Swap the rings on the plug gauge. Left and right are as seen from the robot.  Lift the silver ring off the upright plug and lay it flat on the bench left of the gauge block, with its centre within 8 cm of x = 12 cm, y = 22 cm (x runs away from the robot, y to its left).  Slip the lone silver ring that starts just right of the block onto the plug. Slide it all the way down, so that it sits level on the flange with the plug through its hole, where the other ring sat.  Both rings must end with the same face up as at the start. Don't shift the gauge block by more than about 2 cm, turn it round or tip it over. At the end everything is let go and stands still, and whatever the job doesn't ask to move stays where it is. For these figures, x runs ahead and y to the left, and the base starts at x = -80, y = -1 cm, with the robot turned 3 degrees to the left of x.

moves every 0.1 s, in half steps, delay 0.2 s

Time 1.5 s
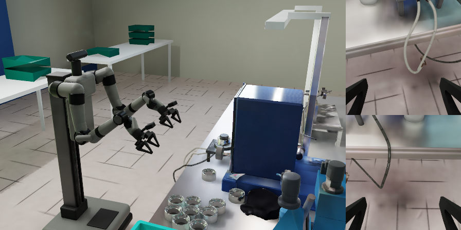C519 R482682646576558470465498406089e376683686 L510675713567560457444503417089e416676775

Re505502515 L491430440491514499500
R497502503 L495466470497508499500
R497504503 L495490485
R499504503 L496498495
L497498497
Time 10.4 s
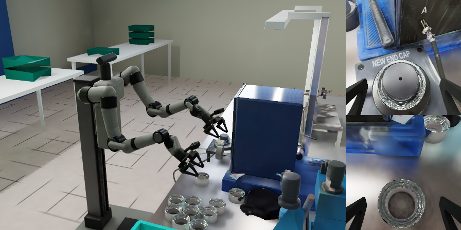C519 R536693601577557469463499407089e428679654 L571673664564558449438500422089e475659734

R497504503
R497504503
R497504505
R497504503
R498504501
R498502501
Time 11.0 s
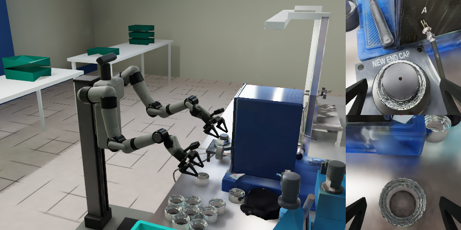C519 R536693601577557470464500407089e428679654 L571673664564558449438500422089e475659734

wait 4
R508516498 L508514499
R513530496 L516524497
R515536495 L516530497
R512518498 L510510497
R512512498 L506504492
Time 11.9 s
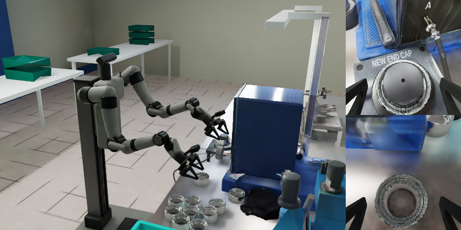C519 R536697601576558470463501407089e428679654 L573677664564558449438500422089e475659734

R512510498 L506506492
R512512498 L504514494
R513510500 L505514496
R513506500 L505510496
R513506502 L504508494
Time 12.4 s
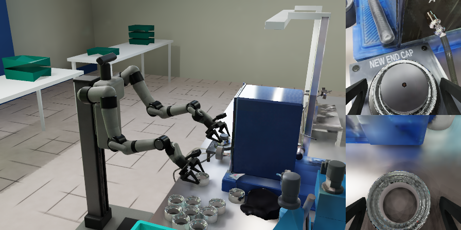C519 R538703600576558470463501407089e429679655 L575680663564558449438500422089e475658733

R513506502 L504506494
R511504503 L503504495
R508500504 L501502497
R508496504497498499465 L501498497498500501465
R508496504497498499465 L501498497498500501465
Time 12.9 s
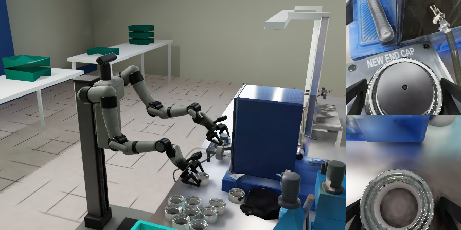C519 R538705599576558470463501407089e430679655 L576683662564558449438500422089e476658733

R508496504497498499479 L499498498498500501478
R508496504497498499488 L499500498500500500488
R505496503498498501488 L499498498500500500488
R505496503500500500488 L499500498500500500488
R503496501
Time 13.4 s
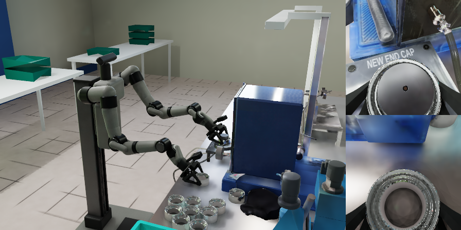C519 R539705599576558470463501407067e430679655 L576682662564558449438500422067e476658732

hold
R499498498
R499498498
R499488498 L502490499
R500478500 L503482497
R503456501 L503466497
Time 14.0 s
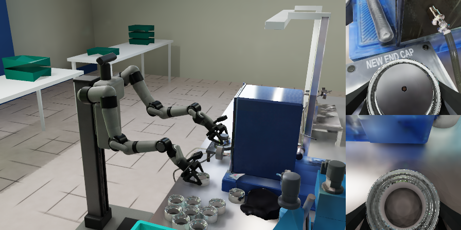C519 R539705600576558471463501407067e430678655 L576682662564558449438500422067e476657732

R505438503 L504452499
R511410513499494498490 L504440499
R512392524497490499490 L503434497
R520388542499486496490 L503434497
R527396557501484496490 L503438497
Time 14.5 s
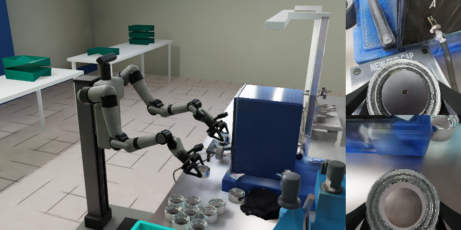C519 R540692602576559472465500406067e432676654 L576677662563559450438500422067e477655732

R531416572501484497490 L504444499
R534422579500484500490 L503448497
R541436590501484497490 L505458522497494499490
R549444593501484497490 L508466546497486499490
R552470597502486499490 L521484590497480499490
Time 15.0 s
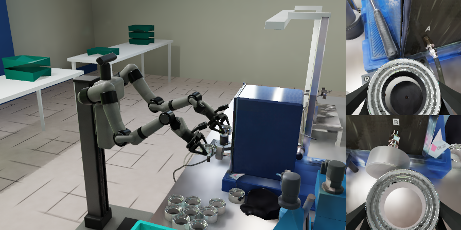C519 R548669619579558482478499402067e439669653 L576665662564558450439500421067e478652732

R557486597502486499490 L526508620501480502490
R557498597502486499490 L530530638501478502490
R557496593499486498490 L528532632501480502490
R557490593499486496490 L521548617501482502490
R560490594501486496490 L520558609500482500490
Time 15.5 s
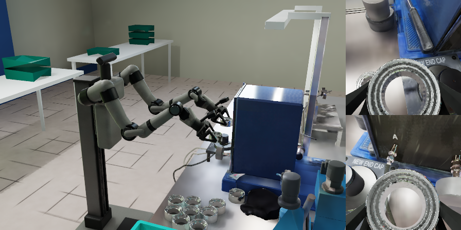C519 R561667643580559493491501400067e448663659 L582665689572558461453499412067e477659740

R552494578501486497490 L520572601500482500490
R546498563499486498490 L520582601500482500490
R534498540499492498490 L518584595500482500490
R526496529 L517590591500480500490
R514498517 L511588561500482500490
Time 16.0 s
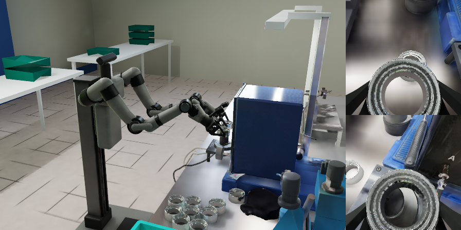C519 R572668659581559501501501400067e454657665 L587680712577558472466499406067e474667748

R507494508 L505584541503484501490
R503494501 L500562519503490501490
R503494501 L500540506
R503496501 L503512503
R503496501 L502502506
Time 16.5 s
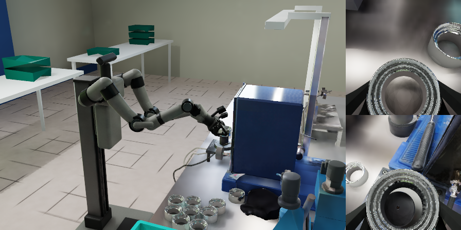C519 R574668662581559502502501400067e456655667 L589701723578559480476499403067e470672749

R501496502 L501498508
L502498508
L502496508
L502496508
L500498506
L501498504
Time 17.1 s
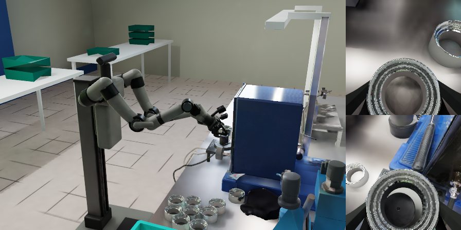C519 R574667662581558503503501400067e456655667 L589701723579558481477499403067e470673749

L501496502
hold
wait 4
R498504507 L500508500
R495510512 L500518500
R497510509 L500522500
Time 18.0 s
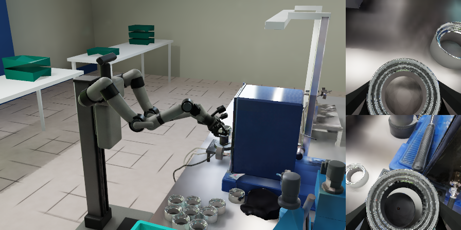C519 R574667662581558502502501400067e456656667 L589700723579558481477499403067e469673749

R497508505 L498522501
R498510501 L497514499
R500508500 L497510499
R500510500 L499506498500500500523
R501512497 L499504498500500500523
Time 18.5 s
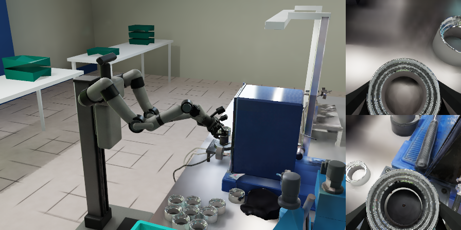C519 R574670664581558503503501400067e455657668 L589703724579558481477500403067e469673749

R499516498 L499506498498500501518
R499520496 L499506496
R499516496 L497506497
R499512496 L497506497
R499508498 L497504499
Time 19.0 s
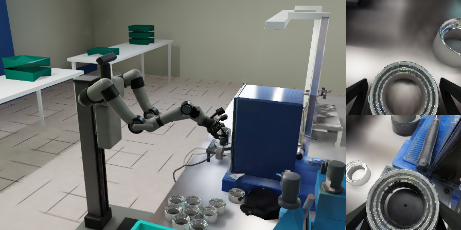C519 R574671664582557503503501400067e455658668 L590703724580557481478500403089e469673749

R499506498 L497504499
R499506498 L497504499
R499506498
R499504498
hold
hold
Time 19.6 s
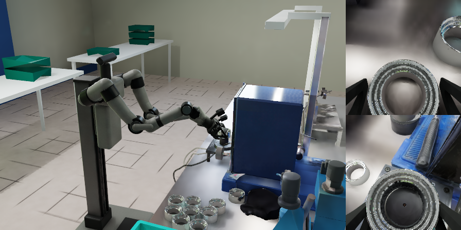C519 R574672664582558503502501400067e454659668 L589704724580557481478499403089e469673749

hold
R497508499 L497492499
R497514499 L494484502
R497524499 L480462504
R497532499 L471440507
R500526500 L475448508
R499524498 L475462512
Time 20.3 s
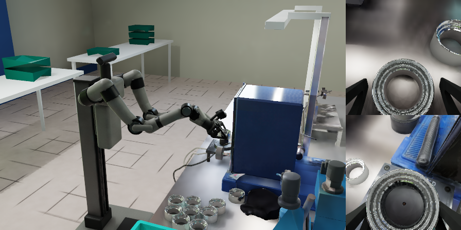C519 R574675664582557503503501400067e454660668 L586697724580557480477498403089e467675750

R500520500 L470470512
R500520500 L471470509
R499516498 L477474507
R499510498 L485484505
R500506500 L487490506
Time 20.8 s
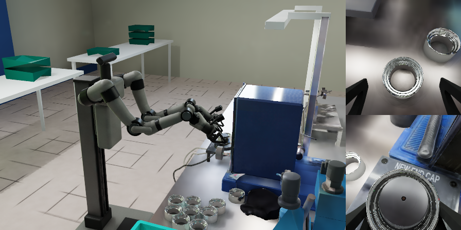C519 R573681664582558502502501400067e453662668 L580688726580557481478498403089e465678751

R500504500 L487488506
R500504500 L487486506e494504494
R499504498 L489488504e493504492
R499504498 L489490499
R500504500 L490488501
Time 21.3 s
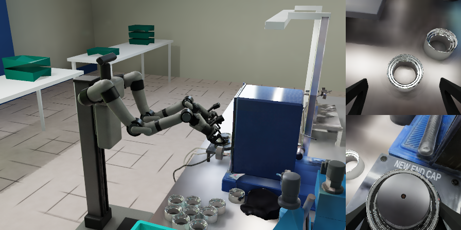C519 R573682664582558502502501400067e452662668 L577685727580557482478499402089e463679751

L492492501
R500504500 L496496499
hold
hold
hold
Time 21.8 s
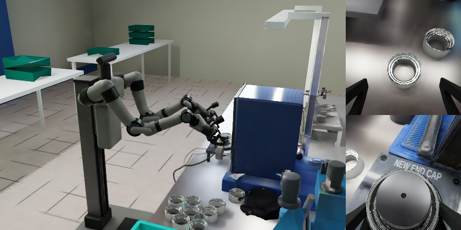C519 R573683664582558502502501400067e452662668 L576684727580557482479499402089e462680751

hold
hold
hold
R499500498500500500523
R500500500500500500523
R500500500500500500518
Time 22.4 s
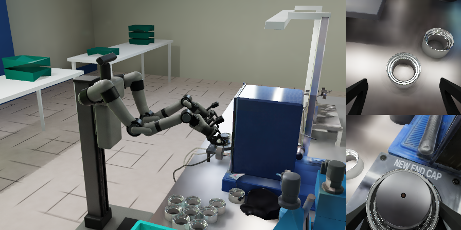C519 R573683664582558502502501400071e452662668 L576684727580557481478499402089e462680751

hold
hold
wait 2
R496492499
R494486500
R477458499
